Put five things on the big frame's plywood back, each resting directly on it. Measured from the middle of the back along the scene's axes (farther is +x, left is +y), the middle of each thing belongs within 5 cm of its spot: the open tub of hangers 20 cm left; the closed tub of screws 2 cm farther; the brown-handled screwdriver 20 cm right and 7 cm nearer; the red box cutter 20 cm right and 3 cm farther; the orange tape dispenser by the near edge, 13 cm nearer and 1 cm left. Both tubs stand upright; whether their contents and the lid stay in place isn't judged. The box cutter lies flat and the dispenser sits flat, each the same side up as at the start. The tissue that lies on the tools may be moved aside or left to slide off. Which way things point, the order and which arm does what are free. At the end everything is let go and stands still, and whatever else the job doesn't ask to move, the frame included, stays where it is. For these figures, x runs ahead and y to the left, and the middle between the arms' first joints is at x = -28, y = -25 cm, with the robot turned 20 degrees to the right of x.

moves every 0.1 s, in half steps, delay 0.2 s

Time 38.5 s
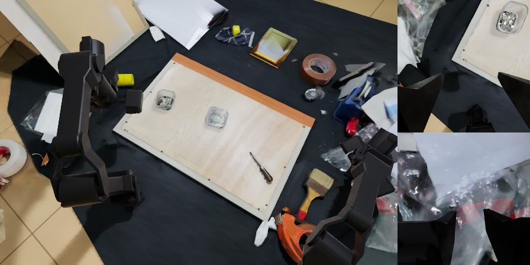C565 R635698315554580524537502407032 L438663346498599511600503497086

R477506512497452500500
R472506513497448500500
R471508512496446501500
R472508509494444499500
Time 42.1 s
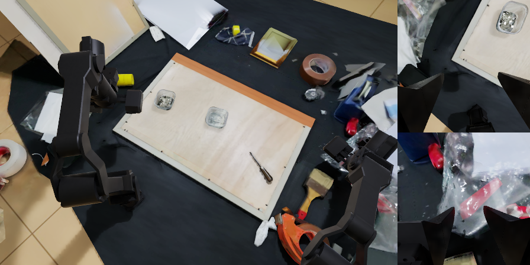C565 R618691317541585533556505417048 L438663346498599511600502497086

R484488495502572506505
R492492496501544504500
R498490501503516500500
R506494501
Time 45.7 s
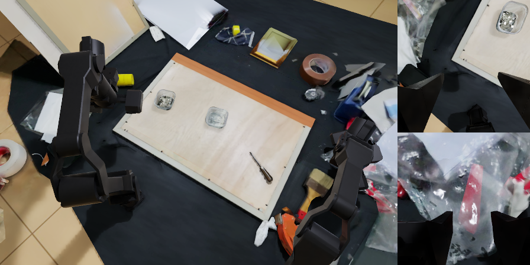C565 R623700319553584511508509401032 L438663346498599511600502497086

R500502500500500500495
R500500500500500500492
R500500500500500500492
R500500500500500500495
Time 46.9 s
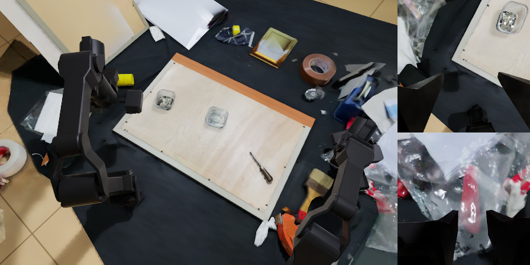C565 R623697318553584512508509401029 L438663346498599511600502497086

R490448487
R490454490
R491464492
R496480495
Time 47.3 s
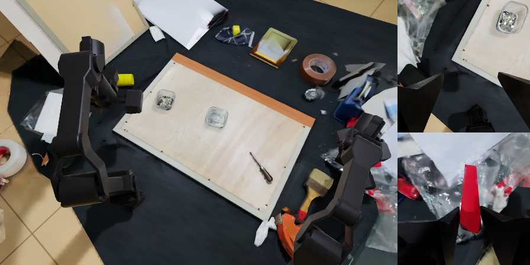C565 R621687316553584512508509401029 L438663346498599511600502497086

R500492497
hold
hold
R486494505500494500500
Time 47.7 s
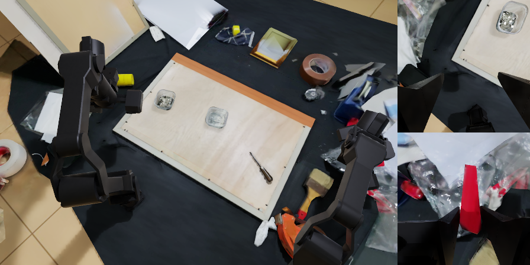C565 R620685316553584512508509401029 L438663346498599511600502497086

R474488509500490500500
R458482514500484500500
R448482517499482498500
R432484523499476498500
R420488527500472500500
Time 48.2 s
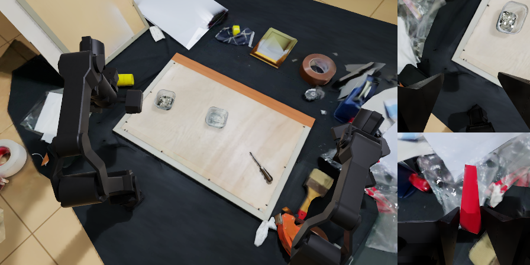C565 R613682318552584516517509402029 L438663346498599511600502497086

R406492531500468500500
R396496535500464500500
R386500538500462500500
R382502539500460500500
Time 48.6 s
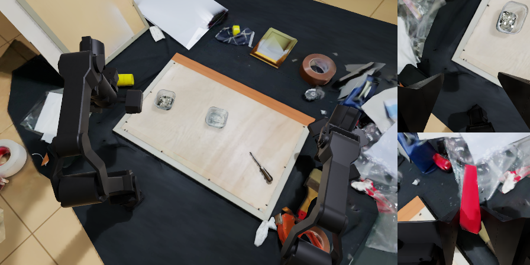C565 R595680323547584527538509408029 L438663346498599511600502497086

R382510539499460498500
R384514539499460498500
R398522534500462500500
R410528530500466500500
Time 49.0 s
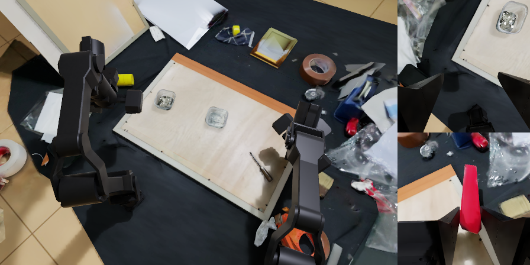C565 R571682330537584538562508422029 L438663346498599511600502497086

R434540522500478500500
R449546516500490500500
R473546508
R488540504
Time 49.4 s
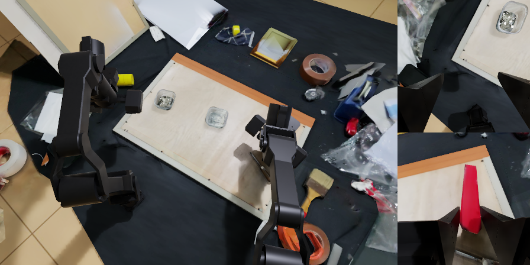C565 R557689334530585544574509434029 L438663346498599511600502497086

R498530501
R498520501
R497514500
R500512500
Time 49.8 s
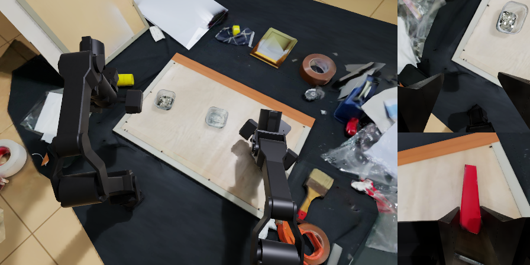C565 R555695334530585544574508433029 L438663346498599511600502497086

R500506500
hold
hold
hold
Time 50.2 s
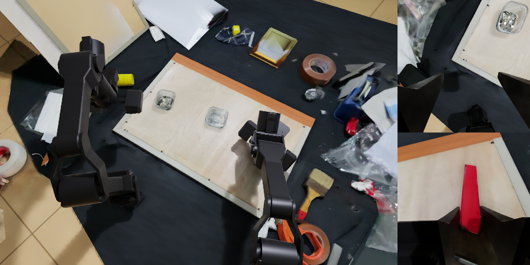C565 R555697334530584544574508434029 L438663346498599511600502497086

R500500500500500500519
R500500500500500500519
R500498500500500500511
hold
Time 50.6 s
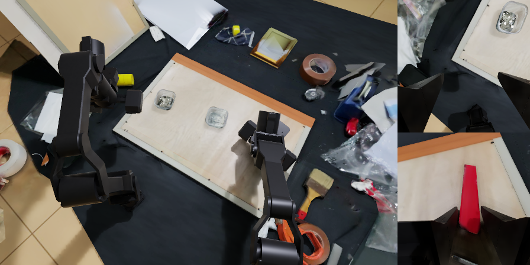C565 R555697334530584544574508433050 L438663346498599511600502497086

hold
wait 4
R498484497
R494468492
R492446486
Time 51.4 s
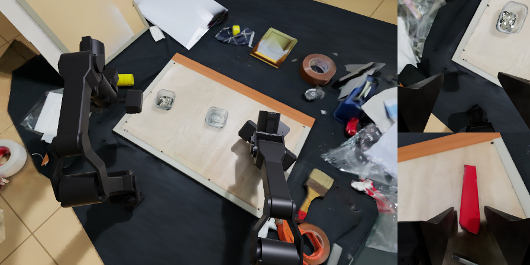C565 R555696334530585544574508433048 L438663346498599511600502497086

R487434482500498500500
R490426457490482500500
R492426436482466499500
R504446402474452499506
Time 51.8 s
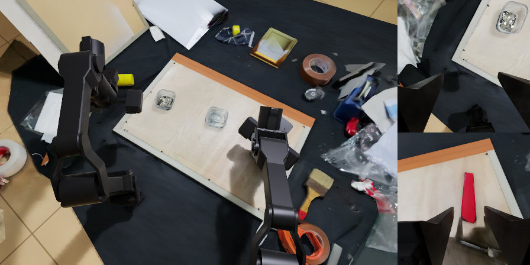C565 R553683330529585544576507435048 L438663346498599511600502497086

R512466379471448502506
R521488364468448501507
R522496363470448500500
R524502362472448499505
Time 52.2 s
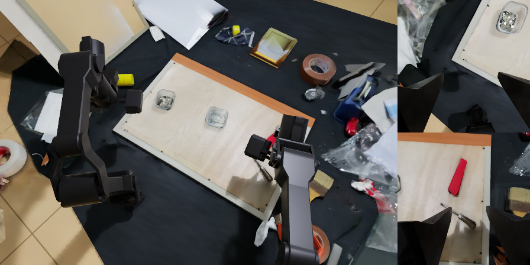C565 R555673307512593534593501464055 L438663346498599511600502497086

R524504362470446500500
R524506365470448500500
R523510368472448499500
R518518381474454499500
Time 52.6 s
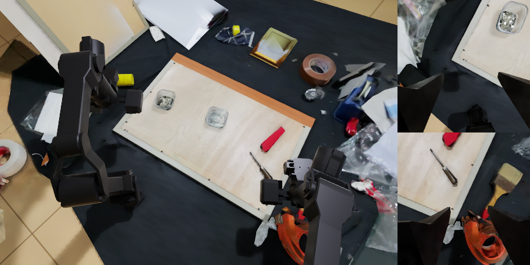C565 R561673278501598518600499500059 L438663346498599511600502497086

R516522395476460501500
R513524418481468502500
R510524433486472501500
R505522454492482499500
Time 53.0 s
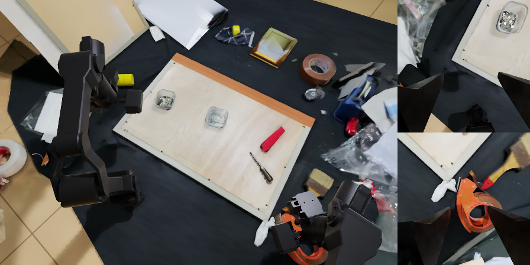C565 R565675257497600502596503529059 L438663346498599511600502497086

R504520465496492501500
R502512483
R501504494
hold
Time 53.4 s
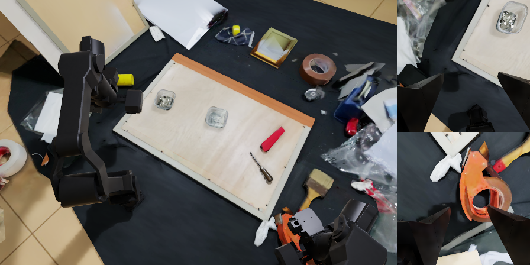C565 R566679249496600498593505536059 L438663346498599511600502497086

hold
hold
R500512500
R498522501503500500500
R498538501506500501500
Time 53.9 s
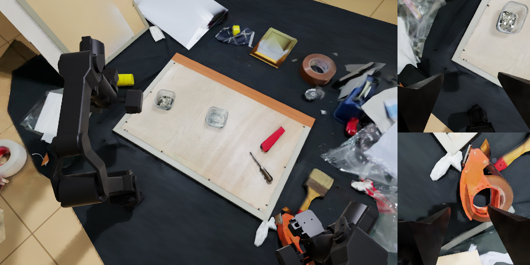C565 R566679249496600498593505536059 L438663346498599511600502497086

R498546501507500502500
R498550501
R498550501
R500542503
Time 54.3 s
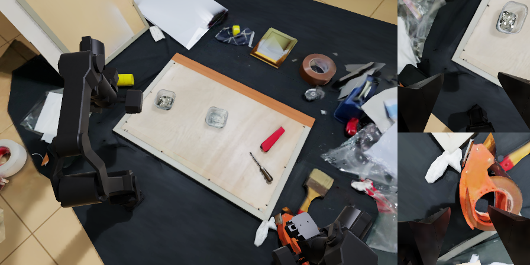C565 R565688250495600502593504536059 L438663346498599511600502497086

R500532503
R501520502
R498516501
R500508500
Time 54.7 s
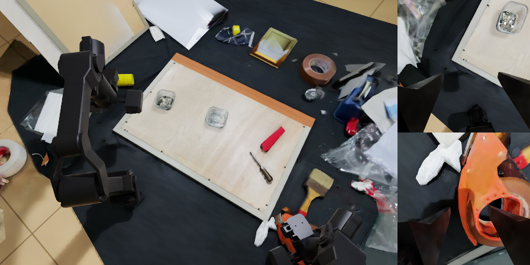C565 R565694250495600502593504537059 L438663346498599511600502497086

R499504498
hold
hold
hold
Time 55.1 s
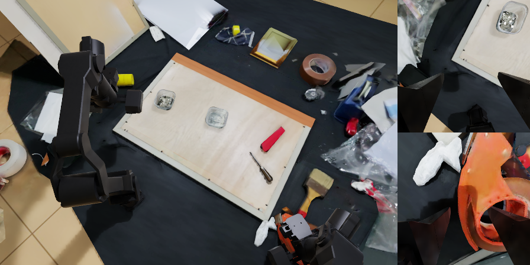C565 R565695250495600502593504536059 L438663346498599511600502497086

hold
R500500500498500501491
R500500500500500500491
R500500500500500500482
R502500499499500498482
R500500500500500500482
R500500500500500500483
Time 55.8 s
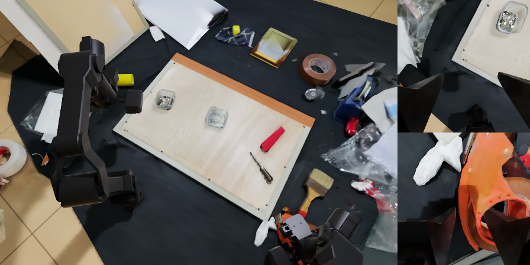C565 R565695250495600502593504536029 L438663346498599511600502497086

R500500500500500500491
R500500500500500500486
R501500502500500500487
R501500502500500500491
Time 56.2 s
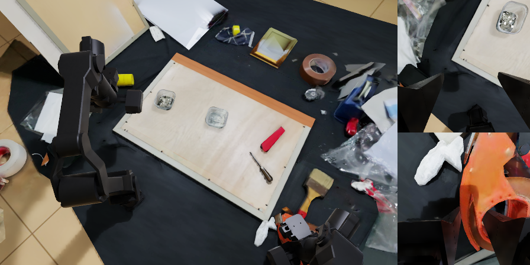C565 R565695250494600501593505537026 L438663346498599511600502497086

R500500500500500500491
R500490500500500500491
R500482500
R501468502
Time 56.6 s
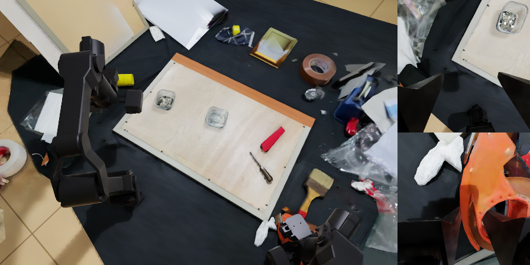C565 R565695250494600501593505537025 L438663346498599511600502497086

R500460500
R500452500
R500448500
R500454500
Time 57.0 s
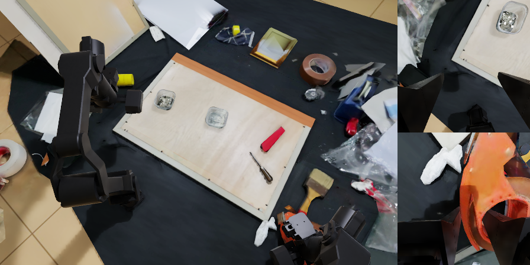C565 R565688250495600501593505536025 L438663346498599511600502497086

R498462501
R498480501
R501492502
hold
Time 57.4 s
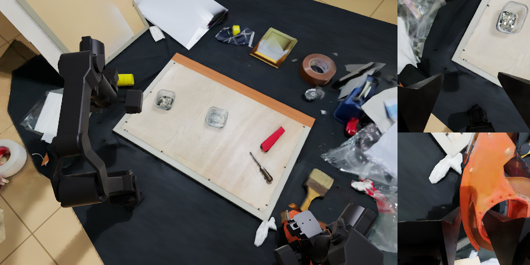C565 R565681250495600501593505537025 L438663346498599511600502497086

hold
R487494510
R477490520500498500490
R464484532500494500490
R457482540
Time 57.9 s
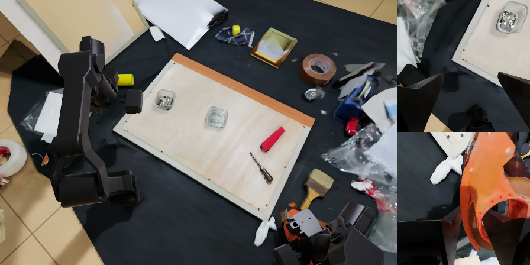C565 R563680252495600501593505537025 L438663346498599511600502497086

R444482549502494499490
R436484558503494500490
R422486569501492502490
R415488576501492502490
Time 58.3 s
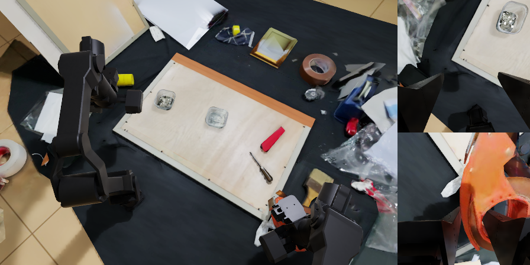C565 R553677261496600501591503541025 L438663346498599511600502497086

R407492582501490502490
R405496584500490500490
R405496586500490500490
R403498588503490500490
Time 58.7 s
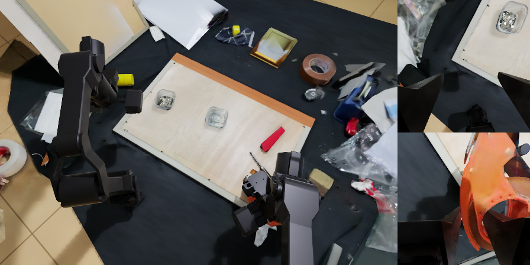C565 R536675278495600501588504547025 L438663346498599511600502497086

R405498586503490500490
R404498585501492502490
R405500586501492502490
R406504585500490500490
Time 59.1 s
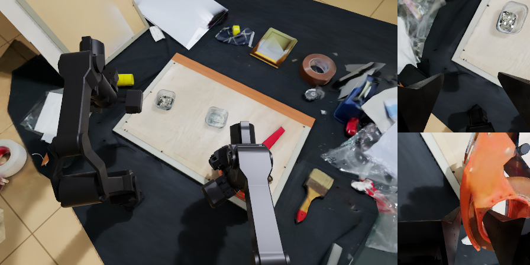C565 R517676295496600501584503554025 L438663346498599511600502497086

R413514578502490499490
R422522569501492502490
R440536553
R454544542500496500490
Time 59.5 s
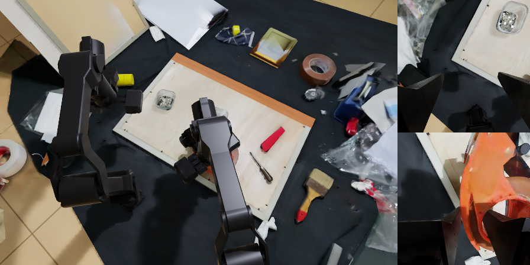C565 R500679311496600501581503559025 L438663346498599511600502497086

R474544522
R487538512
R496530505
R498522504
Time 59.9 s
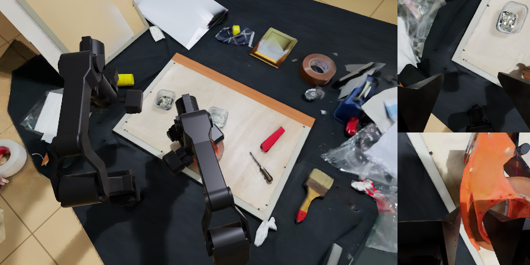C565 R494688316496600501580503560025 L438663346498599511600502497086

R498514501
R498510501
R498506501
R500500500
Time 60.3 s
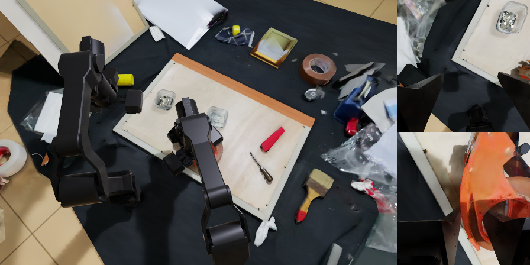C565 R494692317496600501580503560025 L438663346498599511600502497086

hold
hold
R500498500500500500535
R500498500500500500535
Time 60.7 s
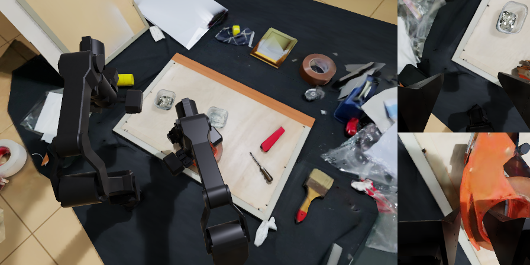C565 R494692317496600501580503560025 L438663346498599511600502497086

R500496500501500502526
hold
hold
hold
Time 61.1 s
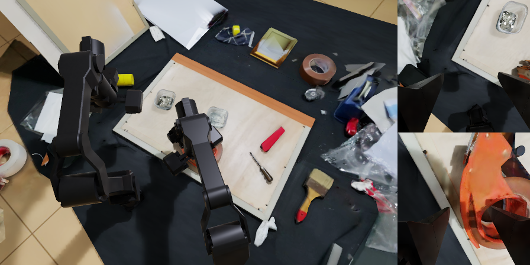C565 R494692317496600502580502560060 L438663346498599511600502497086

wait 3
R502484499
R499468498
R500442497
R502428496
